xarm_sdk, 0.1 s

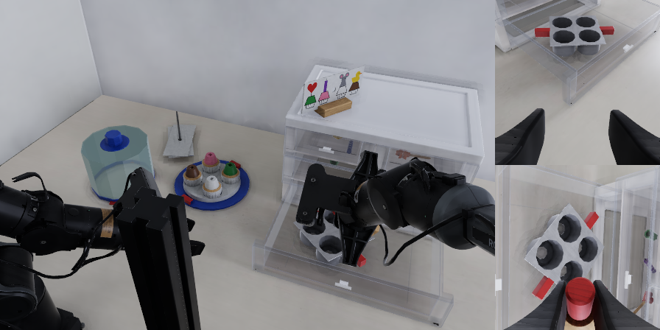R 292 -104 188, 56 30 -77, 80 5 60, 18. L 184 115 151, 62 -61 -50, -70 -71 0, 45. Camera -199 -140 657, 72 30 -62, 38 -93 0
right.set_servo_cartesian([292.1, -104.2, 188.3, 142.0, -12.3, 102.9])
right.set_gripper_position(154)
left.set_servo_cartesian([184.3, 114.8, 151.3, 179.9, -60.2, -44.7])
left.set_gripper_position(389)

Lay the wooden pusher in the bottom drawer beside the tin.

right.set_servo_cartesian([315.8, -156.9, 186.2, 149.0, 3.0, 104.7])
right.set_gripper_position(90)
left.set_servo_cartesian([184.3, 114.8, 151.0, 179.9, -60.1, -44.7])
left.set_gripper_position(398)
